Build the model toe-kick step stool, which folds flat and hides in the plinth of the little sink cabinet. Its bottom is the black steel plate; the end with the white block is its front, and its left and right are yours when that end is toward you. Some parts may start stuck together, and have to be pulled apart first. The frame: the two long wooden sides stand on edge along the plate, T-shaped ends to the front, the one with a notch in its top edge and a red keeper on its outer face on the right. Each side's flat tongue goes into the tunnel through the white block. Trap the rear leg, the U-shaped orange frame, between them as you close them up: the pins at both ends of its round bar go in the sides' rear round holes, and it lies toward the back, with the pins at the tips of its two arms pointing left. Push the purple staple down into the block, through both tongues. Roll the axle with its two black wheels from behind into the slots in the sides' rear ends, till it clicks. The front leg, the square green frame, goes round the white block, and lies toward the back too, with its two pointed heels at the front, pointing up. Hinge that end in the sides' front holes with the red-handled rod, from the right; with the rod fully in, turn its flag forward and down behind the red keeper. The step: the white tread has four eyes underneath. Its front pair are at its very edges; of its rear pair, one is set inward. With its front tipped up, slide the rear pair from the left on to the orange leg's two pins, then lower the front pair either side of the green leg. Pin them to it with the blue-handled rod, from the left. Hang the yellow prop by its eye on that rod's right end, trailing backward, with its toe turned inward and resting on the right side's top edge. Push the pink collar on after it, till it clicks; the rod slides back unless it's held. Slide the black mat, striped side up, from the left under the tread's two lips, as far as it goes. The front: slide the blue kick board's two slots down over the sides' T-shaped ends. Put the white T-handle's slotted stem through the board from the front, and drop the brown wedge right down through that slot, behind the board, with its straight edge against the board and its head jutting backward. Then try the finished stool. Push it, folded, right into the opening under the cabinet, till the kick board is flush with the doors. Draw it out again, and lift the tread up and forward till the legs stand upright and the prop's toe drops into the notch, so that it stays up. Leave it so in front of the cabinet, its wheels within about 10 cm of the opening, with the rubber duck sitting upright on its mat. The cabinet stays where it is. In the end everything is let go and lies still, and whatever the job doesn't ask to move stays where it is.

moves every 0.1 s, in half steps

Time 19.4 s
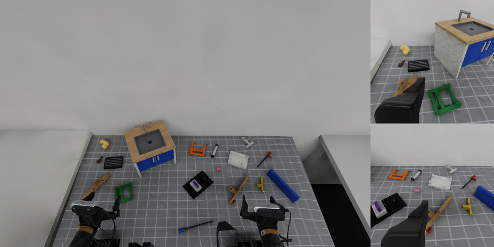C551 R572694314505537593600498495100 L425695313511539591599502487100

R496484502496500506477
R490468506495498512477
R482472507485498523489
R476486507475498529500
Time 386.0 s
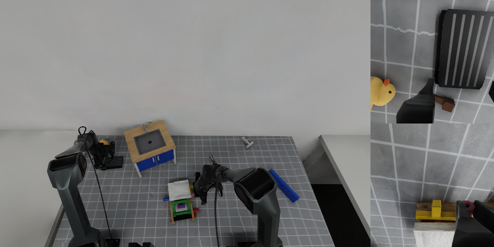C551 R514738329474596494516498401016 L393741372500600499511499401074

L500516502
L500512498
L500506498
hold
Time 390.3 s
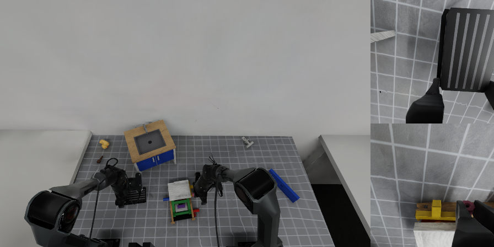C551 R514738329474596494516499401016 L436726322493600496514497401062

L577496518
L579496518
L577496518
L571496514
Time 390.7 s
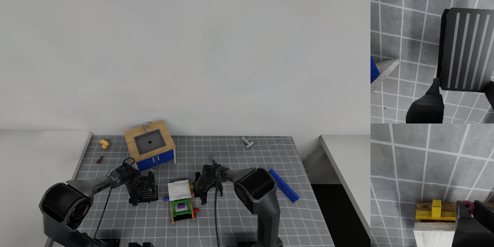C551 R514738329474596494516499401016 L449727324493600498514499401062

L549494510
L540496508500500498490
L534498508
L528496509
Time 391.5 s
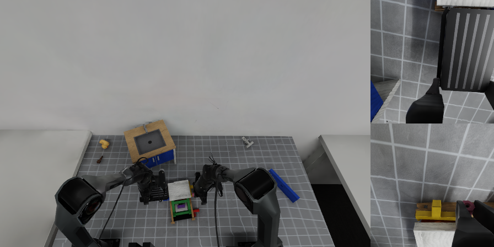C551 R514738329474596494516499401016 L458728326493600498514499401062

L516494505
L518494507
L520496509
L520496509
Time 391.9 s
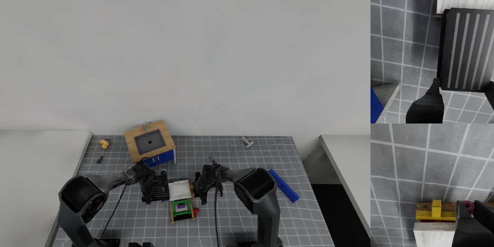C551 R514738329474596494516499401016 L460729327493600498514499401062

L514494505
L510492505
L506492504
L506492504
L506492504
L506492504
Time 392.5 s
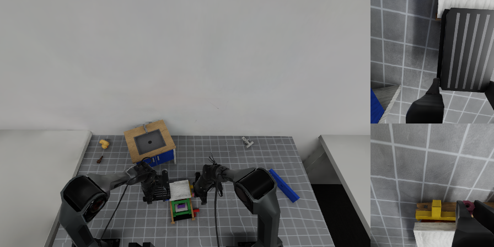C551 R514738329474596494516499401016 L461729327493600498514499401062

L506492502
L504494502
L502496500
L502496502
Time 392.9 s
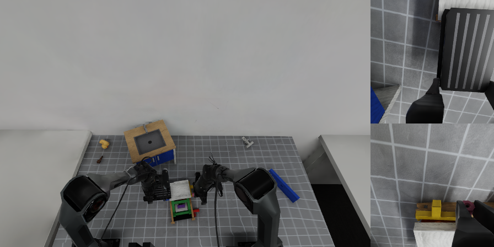C551 R514738329474596494516499401016 L462729327493600498514499401062

L500496502
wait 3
L506498500
L512502499
L514502499
L514504499500498500490
L514508499
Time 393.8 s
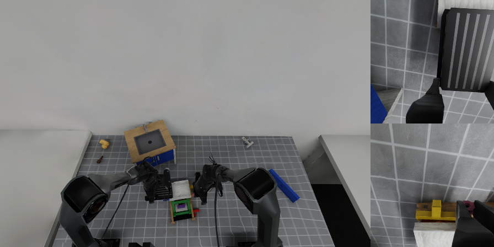C551 R514738329474596494516499401016 L464728328494600499513500401062

L512510497
L508510496
L504510496
L500510496
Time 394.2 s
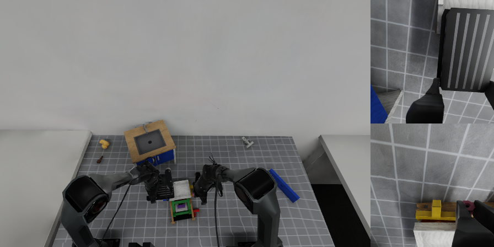C551 R514738329474596494516499401016 L465728328494600500514500401062

L500510496
L498510496
L498510496
L500508498
L500504498
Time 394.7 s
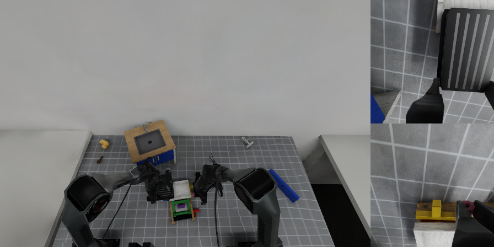C551 R514738329474596494516499401016 L465729327494600498515499401062

hold
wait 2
L506500502
L512502501500500498490
L516502503
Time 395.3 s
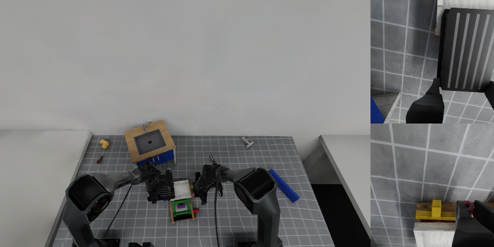C551 R514738329474596494516499401016 L466729327494600498515499401062

L518502503
L520502505500498496490
L520502503
L518500503502500496490
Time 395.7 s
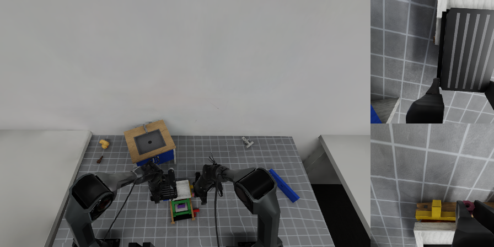C551 R514738329474596494516499401016 L469730328495600498515499401062

L518500505
L514500505
L516500505
L518500505502500496490
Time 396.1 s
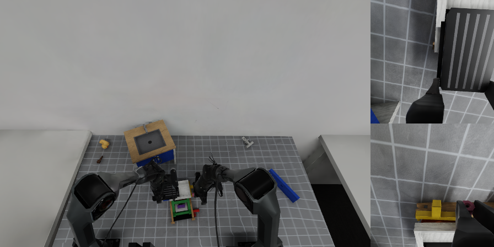C551 R514738329474596494516499401016 L471730328496600498515499401062

L514500503
L508500504
L506500504
L504500502
L504500502
L504500502
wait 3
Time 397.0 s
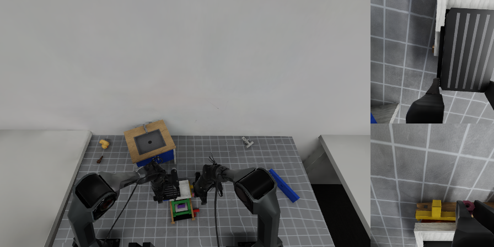C551 R514738329474596494516499401016 L472730328497600498515499401062

hold
hold
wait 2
L510500503
L518500505500500498490
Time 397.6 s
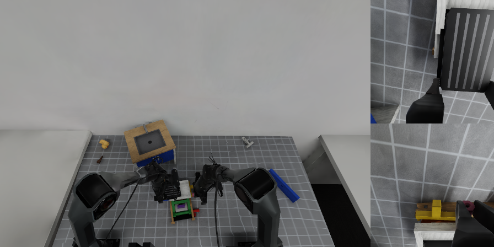C551 R514738329474596494516499401016 L474730328497600499515499401062

L526500505
L526500505
L526500503500498498490
L522500503
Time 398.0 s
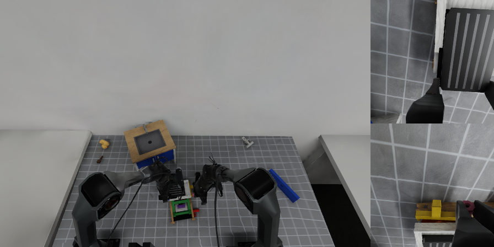C551 R514738329474596494516499401016 L479731330499600499514500401062

L520500503
L520498503
L518498501
L516498503
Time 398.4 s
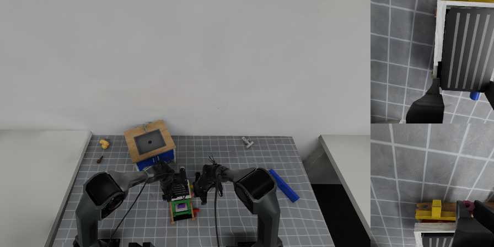C551 R514738329474596494516499401016 L483731330500600500514500401062

L510498501
L510496501
L514498501
L516498501
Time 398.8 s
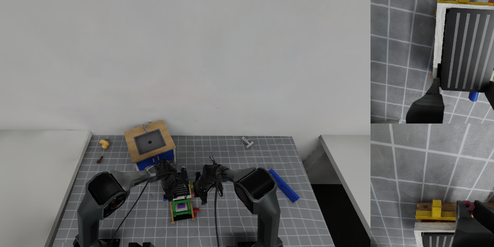C551 R515738329474596494516498401016 L483731330498600498515498401062

L514498503
L514498501
L514500501
L514500501
L514500501
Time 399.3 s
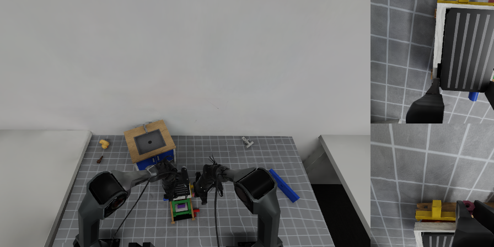C551 R515738329474596494516498401016 L484731330497600498515498401062

L512500503
L512500503
L512500501
L510500501
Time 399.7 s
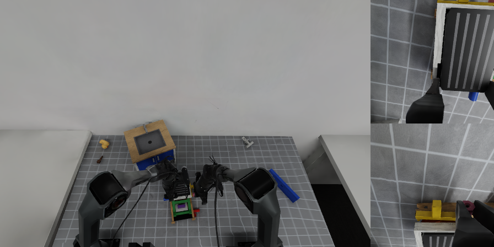C551 R515738329474596494516498401016 L484731330497600498515498401062

L510500501
L510500501
L510500501
L510500501
L510500501
L510500501
L510500501
L510500501
L506500502
L500500502
R500500500500500500517 L502500502502500496516
R500500500500500500517 L502500502502500496516
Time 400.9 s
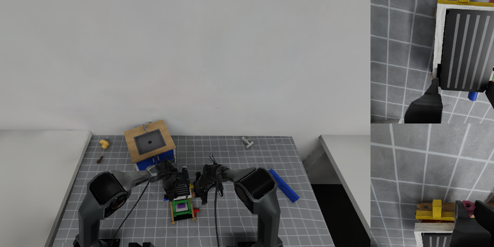C551 R515738329474596494516498401025 L485731330498600499515499401070

R500500500500500500513 L502500502502500496512
L490502499
L482502497
L482502497
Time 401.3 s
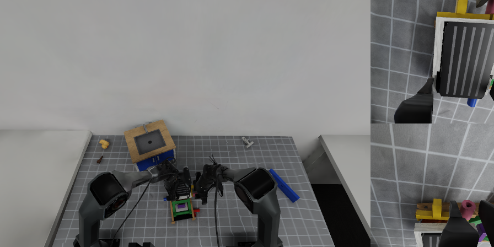C551 R515738329474596494516498401032 L486731331500600500515500401076

L484502497
R508474502 L483476487
R516450503 L483450479
R538446508500506502500 L459448476498498500500
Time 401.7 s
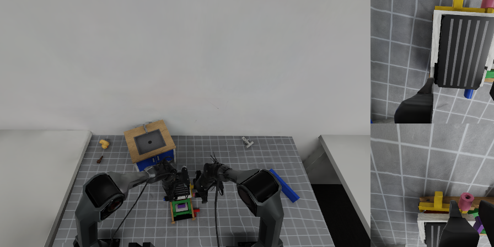C551 R515733330473596496515500401032 L484727329500600500515500401076

R563456511496512500500 L435462475498494500500
R573470510494516500500 L427478476498494502500
R582482502494518498500 L421488480500494502500
R586488498492518500500 L419492484502494500500
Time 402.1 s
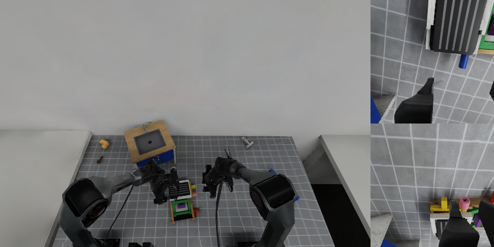C551 R526727334471596499504501400032 L472723324499600498520498402076

R590490498492520500500 L415494488502492500500
R564494493494514500500 L444494497
R562494493494516502500 L446494497504496498500
R570494497494520504500 L436494495504496498500
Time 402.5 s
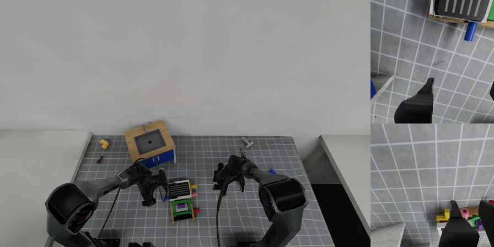C551 R538725335471596502493500400032 L460722322499600497524498403076

R580494498492524506500 L421496490504494500500
R558496495494518504500 L444496495
R556498495494518504507 L444496495502496500500
R564498497494522506507 L434496493504496500500
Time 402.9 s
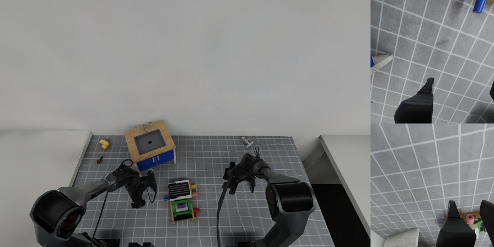C551 R549724337469595505481499402037 L449722320499600497528497404076

R576496500494526506500 L419496490504496500500
R554498495496518506500 L442498493
R552498495496518506500 L442498495502498500500
R560498497496520506500 L432496495504496500500
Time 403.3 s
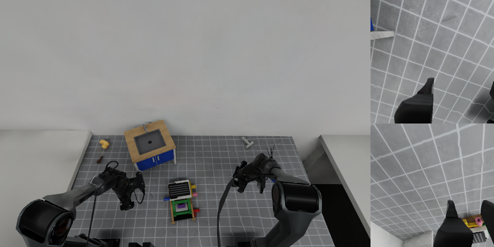C551 R560723339467594510468499405039 L438722318499600497531498405076

R572498498496524508500 L418496494502494500500
R552500497496518506500 L442496495
R554500497498518506500 L442498501502494500500
R562500495498520508500 L432498505502490500500
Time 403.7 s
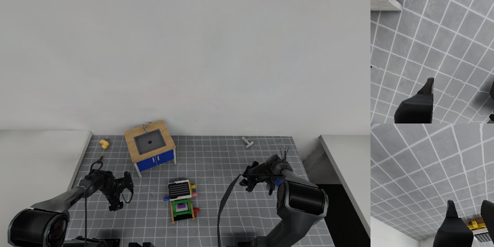C551 R570722340467593515456499410039 L427721318500600498536498407076

R574500496499524510500 L418498508502488502500
R552502495498518508500 L442498505502492502500
R554502495500518508500 L447498519502488500460
R564500493500522508500 L442500535502480502460
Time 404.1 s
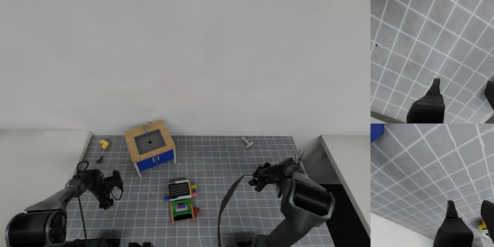C551 R581722340467592520445499416039 L416721319500600498544498410051

R578500494502526508500 L430502548502476502470
R582502494502526508500 L441506559500472500489
R582504494502524508500 L449510569500472500500
R582504496504524508500 L458510572500470502500
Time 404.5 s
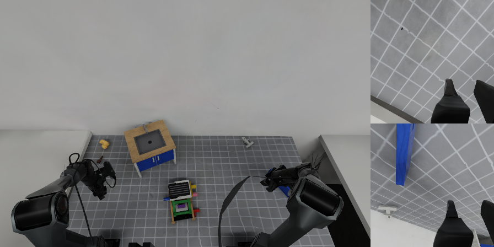C551 R596721340469591528432500426039 L407722328501600499557499418031

R582506496504524508500 L462510574500468502500
R582508496504522508500 L462510574500468500500
R582508494504522508500 L462510572500468500500
R580510492504522508500 L461510570500468502500
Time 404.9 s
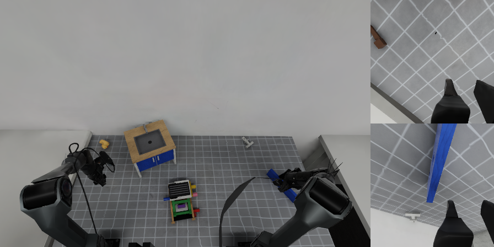C551 R611722340472589536423501437039 L402724342501600501571500430031

R580510488506522508500 L463510568498468500500
R579512486506520508500 L463510568498468500500
R550508490504512506500 L461510570496468500500
R520506493502506506500 L462510572496466500500
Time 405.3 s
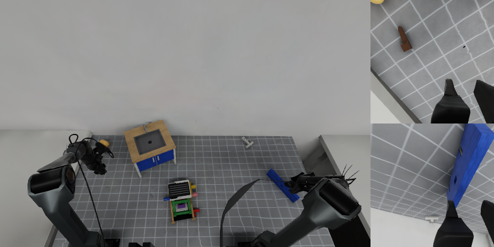C551 R623723339475587542416502446039 L397726354501600501583500444031

R500504494 L463508566498468502500
R494504496498500506500 L463508566498468502500
R494504494 L461508566498468502500
R494504494 L463508562496470500500
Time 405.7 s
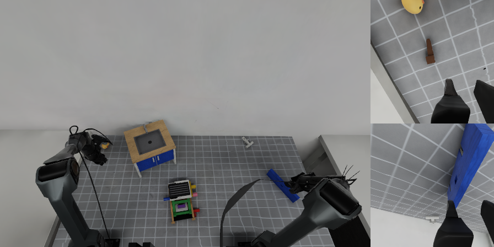C551 R623723339474587542416502446039 L391727366501600502592500460031

R496504494 L474506539496480500500
R498504496 L478506531496482502500
L479506529496484502500
L479504529498484502500
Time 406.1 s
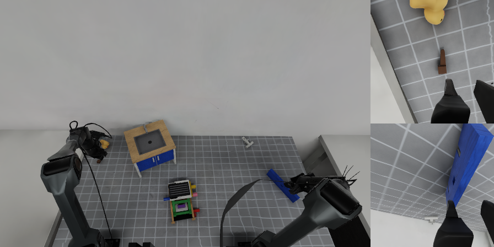C551 R623724339473587542416500446039 L389728373501600501595499470031

L481504525498488502500
L483502519498490502500
L483502517498490502500
L485502515498492502500
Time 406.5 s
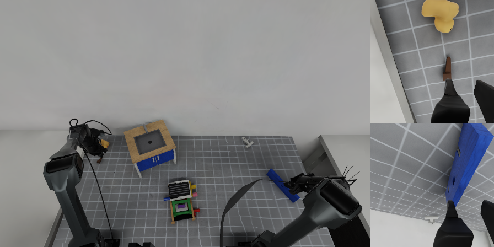C551 R623724339473587542416500446039 L387729377501600501597499475031

L485502515498492502500
L485502513498492502500
L486502509498492502500
L488502505498496502500
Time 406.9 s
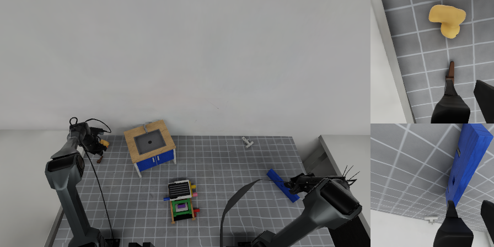C551 R623724339473587541416500446039 L386729379501600501598499479031

L490502502
L492502500
L492500498
L492500498
L492500498
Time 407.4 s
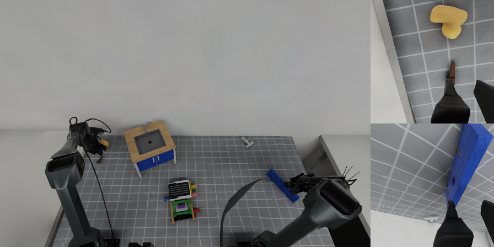C551 R623724339473587541416500446039 L386729379501600501598499479031

L494500498
hold
hold
hold
